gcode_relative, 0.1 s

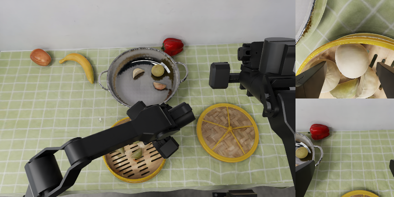R 354 -296 289, 76 0 -65, 0 -100 0, 86. L 249 -55 78, 30 8 -95, -73 -63 -29, 58. Camera 26 -47 806, 42 0 -91, -2 -100 -1

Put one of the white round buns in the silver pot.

T2 G91 G1 X1.0 Y0.1 Z-4.4 A0.0 B0.0 C0.0 S58.8
